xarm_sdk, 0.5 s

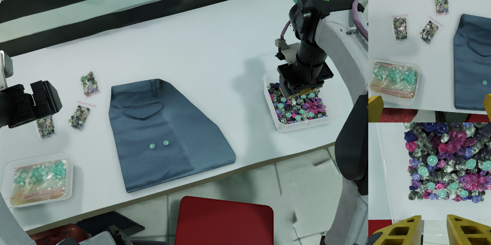R 392 -184 118, -2 0 -100, 30 -95 0, 23. L 239 372 304, 43 19 -88, 38 -92 -1, 94. Camera 3 -3 725, 45 14 -88, 6 -99 -12
right.set_servo_cartesian([392.5, -183.9, 118.0, -179.8, 0.9, 17.6])
right.set_gripper_position(206)
left.set_servo_cartesian([238.7, 372.2, 304.1, -179.5, -28.0, 22.2])
left.set_gripper_position(850)

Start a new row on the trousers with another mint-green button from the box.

right.set_servo_cartesian([381.5, -183.9, 62.8, -180.0, 1.2, 16.9])
right.set_gripper_position(209)
left.set_servo_cartesian([238.6, 372.2, 304.2, -179.5, -28.0, 22.2])
